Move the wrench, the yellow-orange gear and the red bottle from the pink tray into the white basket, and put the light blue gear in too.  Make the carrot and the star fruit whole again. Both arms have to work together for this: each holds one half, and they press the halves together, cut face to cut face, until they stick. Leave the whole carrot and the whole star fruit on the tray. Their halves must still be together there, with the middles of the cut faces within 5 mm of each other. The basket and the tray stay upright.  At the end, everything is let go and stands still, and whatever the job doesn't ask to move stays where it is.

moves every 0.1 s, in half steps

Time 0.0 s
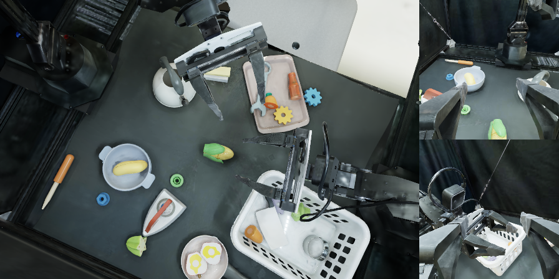C579 R512604281530494405408525469061 L513630265403506523522490597061

R490512515506498505500 L510506482504496493500
R479526532511496512500 L522512466505492486500
R461548559525494523500 L539516438512484471500
R446566578537492530500 L551522419519478458500
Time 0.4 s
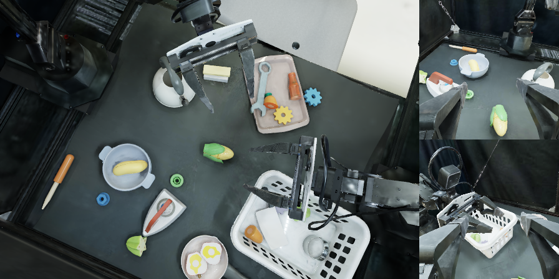C579 R507611287532507406406518470061 L518634259403518518515483597061

R437580591550490537500 L553520413525472450500
R433588596560492540500 L550516414528470447500
R433590596565492542500 L548516422529468446500
R430590596566490543500 L545512422527466446500
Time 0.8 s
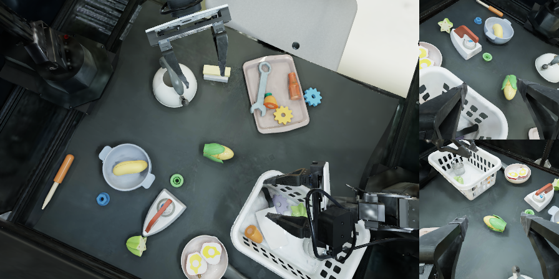C579 R496626304529547417405504469061 L528640245413549506487466593061

R433584590560490540500 L545516428524464443500
R436580587553488539500 L544520432522462442500
R452560569536490529500 L544516432521460444500
R465538549522492520500 L543516431519460445500
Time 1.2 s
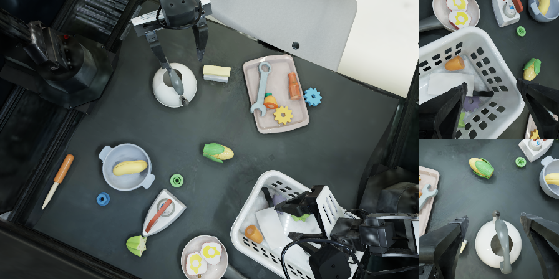C579 R486638316521572434407493463061 L536645235433574498457463582061

R482520527510494509500 L535518437518462447500
R492508512504498504500 L527522446518466447500
R497500503 L507526466512478465500
L489526479505490483500
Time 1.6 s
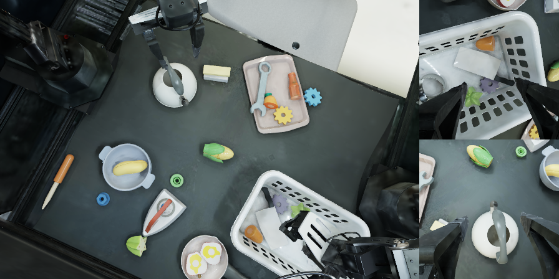C579 R484641319519576438408491461061 L542652226462593497430474566061

L484512491
L485498492
L487488494
L488488495
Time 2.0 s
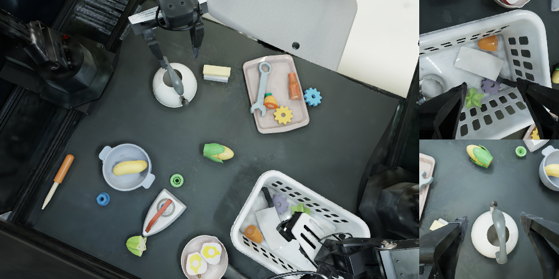C579 R484641319519576438408491461061 L542654225464593497429475566061

L488488495
L488488495
L488488495
L488488495
L491490495
L496494496
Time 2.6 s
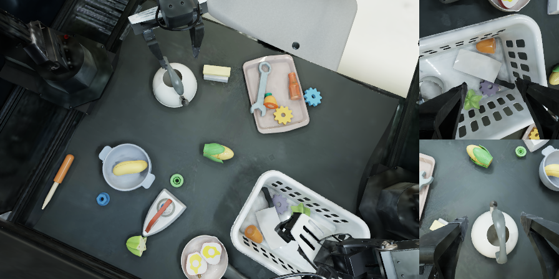C579 R484640319519576438408491461061 L540653225463593497429474566061

L498498496
L498498496
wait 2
L497522500498500496500
L496546504498500493500
L486570504495498490500
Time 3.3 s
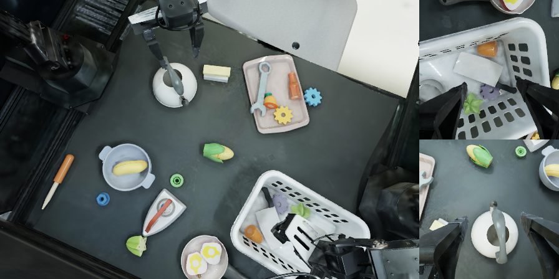C579 R484640319519576438408491461061 L539657224465593495428476565061

L480590504494498486500
L479590503494500489500
L483586501494502492500
L486580495497500495500
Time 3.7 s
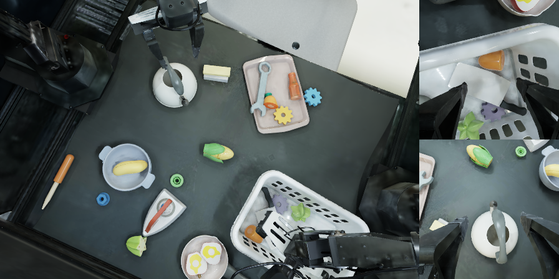C579 R484640319519576438408491461061 L534671223469595491426482564061

L488578492
L491566495
L491552495
L491538495500498500500
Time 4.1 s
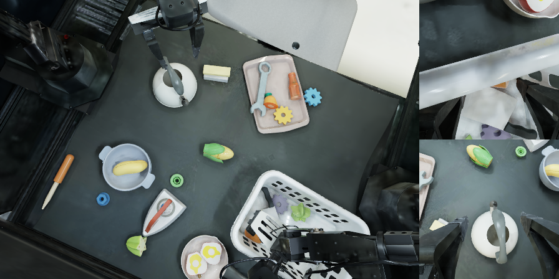C579 R484640319519576438408491461061 L531682223471595491426483565061

L491526495
L493512496500500503460
L497502497499500501460
L500500497499500501460
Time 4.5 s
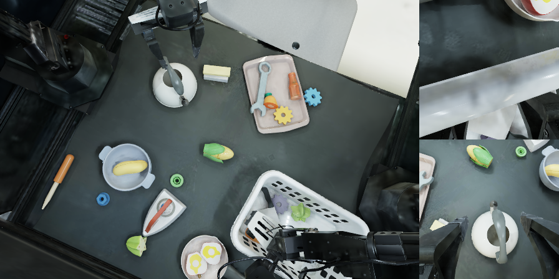C579 R484640319519576438408491461061 L529685222470595491425483564041

L501498499500500500460
L503498500500500500461
L503498500500500500461
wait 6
L510476506
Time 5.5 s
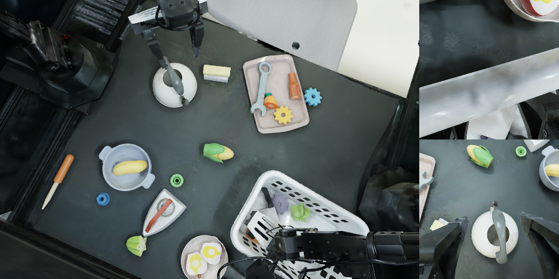C579 R484640319519576438408491461061 L530685222470595491425483564040

L519450512500502500490
L518402513499502504490
L518370513
L508350512499498513490
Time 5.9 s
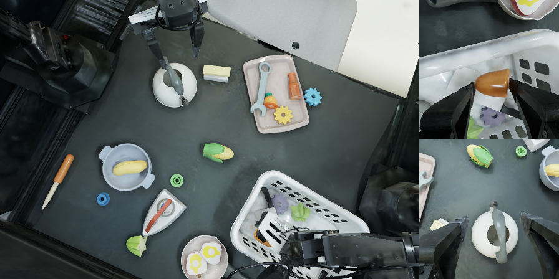C579 R484640319519576438408491461061 L533671223470595490425483564040

L498340511500492521490
L506374524501490525490
L519408536503490524490
L540452573507496519490
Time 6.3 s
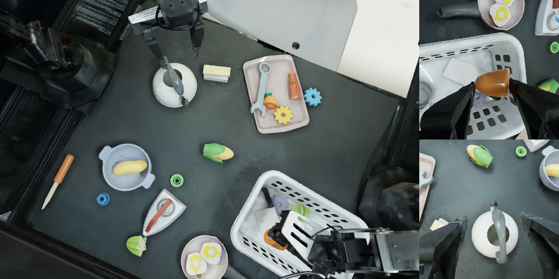C579 R484640319519576438408491461061 L534648225458590488424472559040

L560486604508500512490
L573502629512508511490
L579508637515512510490
L583508638516514509490
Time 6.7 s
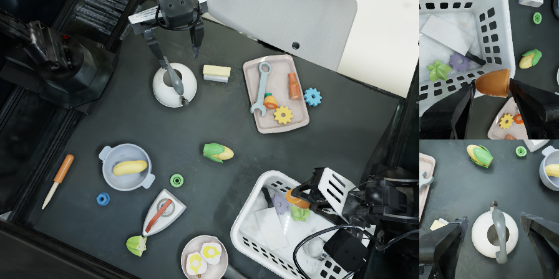C579 R484640319519576438408491461061 L547645249449586498427459555040

L582510640519516509490
L580526633516516501490
L577542624511516491490
L556578590495502479490
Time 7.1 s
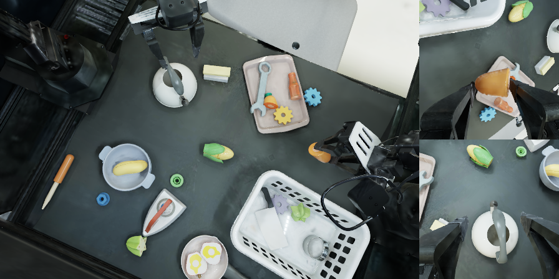C579 R484640319519576438408491461061 L559648270448585511431451554040

L539612561481488470490
L524640524467478465490
L517652505458476463490
L512634495467486474490
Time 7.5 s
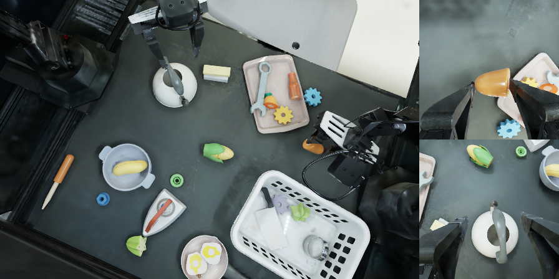C579 R484640319519576438408491461061 L565673277468594490416477549039

L512612489478494486490
L509580492490500494490
L512558492493504496490
L511534494496502496522
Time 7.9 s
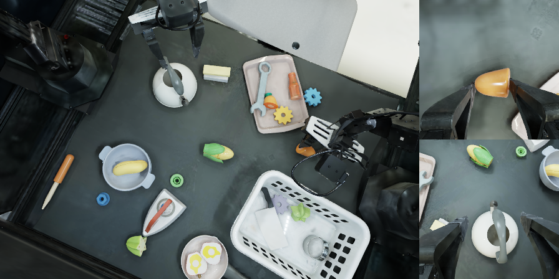C579 R484640319519576438408491461061 L565685277471595484414482548040

L509518492496502496522
L509510492494502498518
L509508492
L509508492
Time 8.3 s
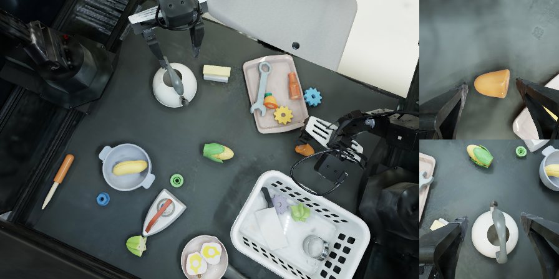C579 R484640319519576438408491461061 L565685277471594484415482549060

L509510492
L509510492
L508506494
L508506494
L508506494
L508506494
L508506494
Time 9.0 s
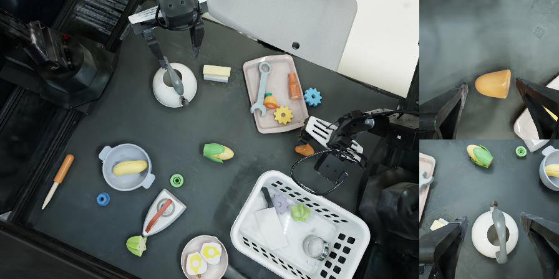C579 R484640319519576438408491461061 L565686277471594484415483549060

L507506495
L505504497
L503502497
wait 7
L499474507503500503500
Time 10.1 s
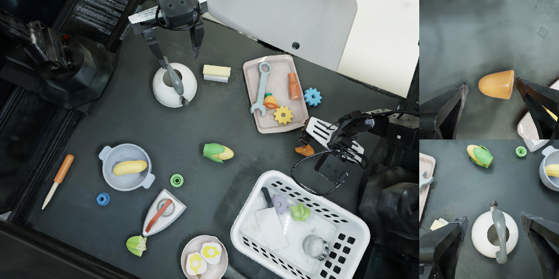C579 R484640319519576438408491461061 L566686276472594482415484549060

L498448517506500502500
L493418534513498506478
L484398548520494510478
L460416572519486503488
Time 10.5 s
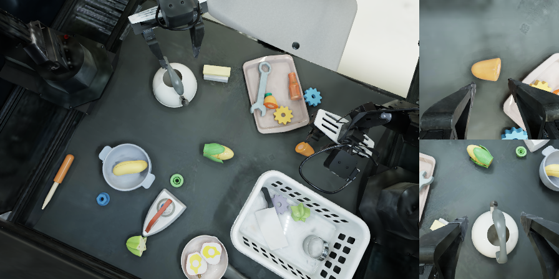C579 R484640319519576438408491461061 L566674281471595487414479546039

L437442589514480494500
L420468608510474482500
L412480620511472478500
L408484627516474476500
